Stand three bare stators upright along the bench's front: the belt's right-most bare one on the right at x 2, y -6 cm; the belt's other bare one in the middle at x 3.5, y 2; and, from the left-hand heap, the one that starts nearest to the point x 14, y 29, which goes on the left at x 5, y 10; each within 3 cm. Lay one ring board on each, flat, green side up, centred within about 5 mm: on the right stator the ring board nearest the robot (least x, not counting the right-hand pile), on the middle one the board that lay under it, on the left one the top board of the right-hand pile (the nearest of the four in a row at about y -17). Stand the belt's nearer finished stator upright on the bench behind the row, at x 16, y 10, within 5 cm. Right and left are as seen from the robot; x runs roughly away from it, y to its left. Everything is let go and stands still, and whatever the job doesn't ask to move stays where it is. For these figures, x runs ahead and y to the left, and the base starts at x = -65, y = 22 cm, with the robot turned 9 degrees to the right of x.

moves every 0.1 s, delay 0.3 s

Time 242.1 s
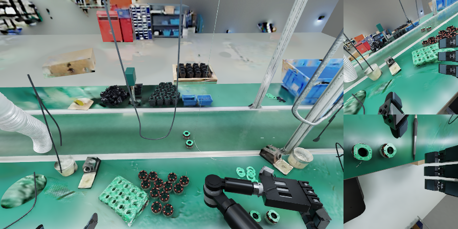C541 R608668310512598482438521575073e571637263 L398668292471535589595503530114e349607199 E500541

B501511515
B501513519
B501514521
B501514521
B501514522
B501513522
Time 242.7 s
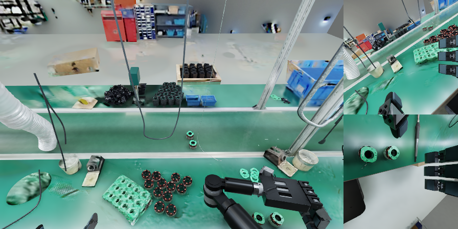C541 R608668310512598482438521575073e571637263 L397668292470535589595503531114e349607199 E500541

B501513522
B501513522
B501513522
B501514522
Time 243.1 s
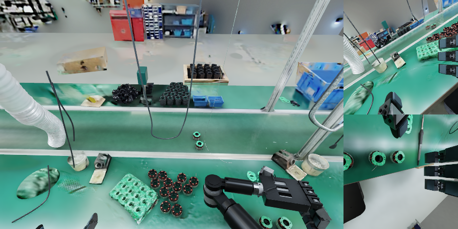C541 R610670311512598482437521575073e573639264 L400670291469535588595503532114e352608197 E500541

B501514522
B501514522
B501514522
B501513522
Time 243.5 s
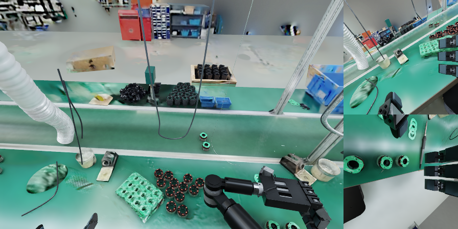C542 R606670309511598482439521576073e569639262 L396671294471535589596503529114e346609201 E500541

B500513522
B500513522
B500514522
B500514522
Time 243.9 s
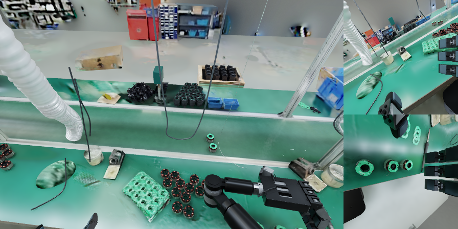C541 R609671312512598482438521576073e572640264 L399672295471535589595503530114e349610202 E500541

B500514522
B500514522
B500514522
B500510517
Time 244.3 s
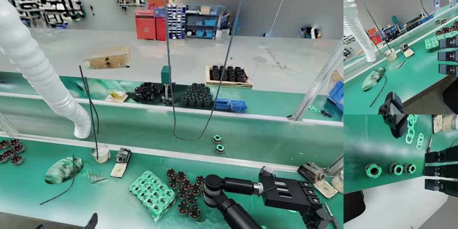C541 R606669311512598482438521576073e569638264 L396670294471535589595503530114e347608201 E500541

B500507511
B499503506
hold
hold
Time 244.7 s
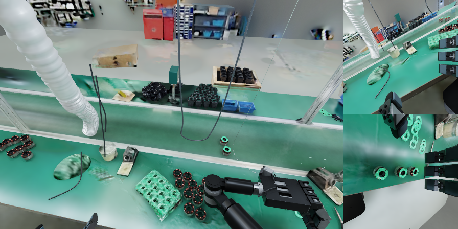C541 R611664314512598482437521575073e575633266 L401664295470535589595503531114e353602202 E500541

hold
hold
R501500504500499501500e501500501
R502503514500496502500e503501504
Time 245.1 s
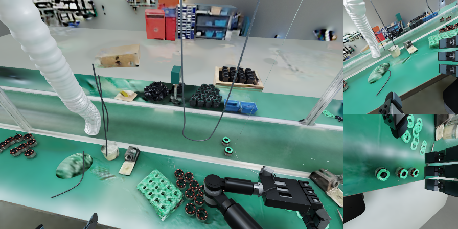C541 R607669311512598482438521575073e570638263 L397669293470535589595503530114e348608200 E500541

R503508528500491504500e506502507
R503511542499486506500e509503510
R502513553499482507500e511504513
R500514561499479507500e513504515
R496514567498477507500e515504517
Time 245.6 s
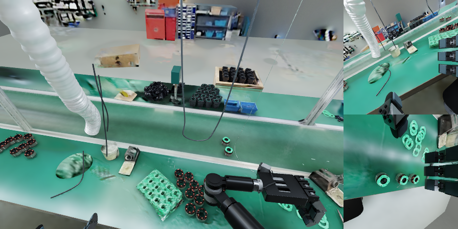C541 R607671319508598482430519569073e572638265 L397669293470535589595503530114e348608200 E500541

R491513572498474507500e517503519
R486511573498473507500e518503518
R481510571498472506500e519502519
R477508567499472505500e520502519
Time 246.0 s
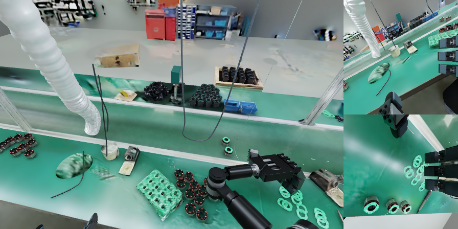C541 R606677346504598481410511542073e578640271 L397669293470535589595503530114e348608200 E500541

R475507560498473504500e519501518
R475505552498475503500e518500517
R476504543499478502500e516499515
R477503535499480501500e515499513
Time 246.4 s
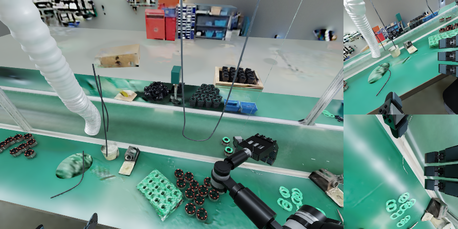C541 R597682374504598479400504501073e585641279 L397669293470535589595503530114e348608200 E500541

R481502527499484501500e512498511
R486502519499488501500e509498508
R492501510499493500500e505499505
R497500504e502499502
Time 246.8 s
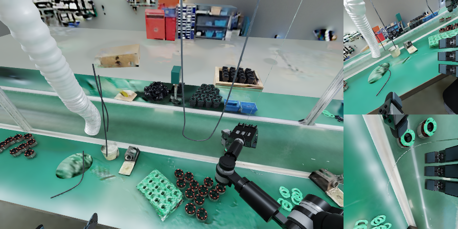C541 R587684392508597479405501469073e592641284 L397669293470535589595503530114e348608200 E500541

hold
hold
hold
hold
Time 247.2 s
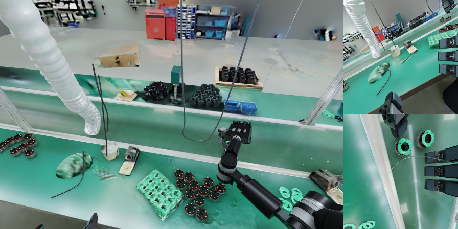C541 R584684396509597479408500461073e594641286 L397669293471535589595503530114e348608200 E500541

R500504500
R500507499
R500507500
R500507500
R500506500
R500505500
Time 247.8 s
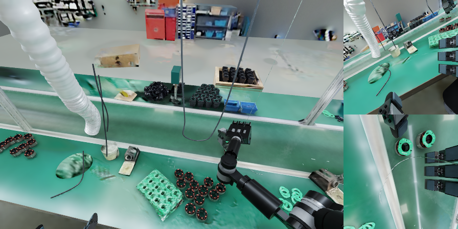C541 R584686396509597479408500461073e594641286 L397669293471535589595503530114e348608200 E500541

R500504500
R500504500
R500504500
R499503500
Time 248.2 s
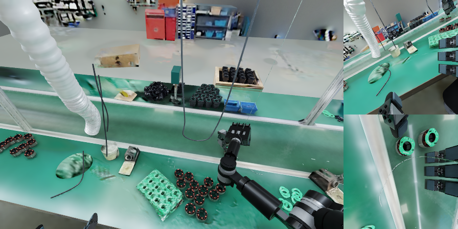C541 R584688396509597479408500461073e594641286 L397669293471535589595503530114e348608200 E500541

R500503500
R500503500
R500503500
R499502500
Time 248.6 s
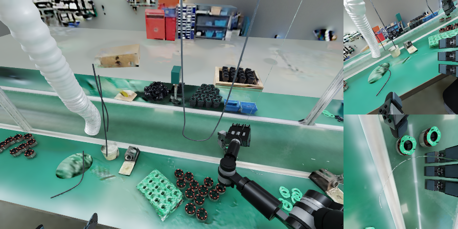C541 R584690396509597479408500461073e594641287 L397669293471535589595503530114e348608200 E500541

R499502500
R500502500
R500502500
R500503500
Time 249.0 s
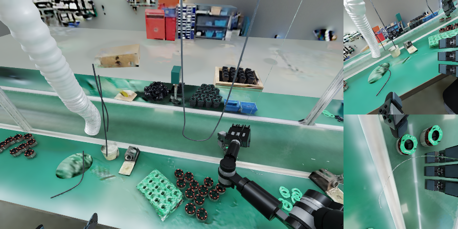C541 R585691396509597479408500461073e594641287 L397669293471535589595503530114e348608200 E500541

R500503500
R500502500
R499502501
hold
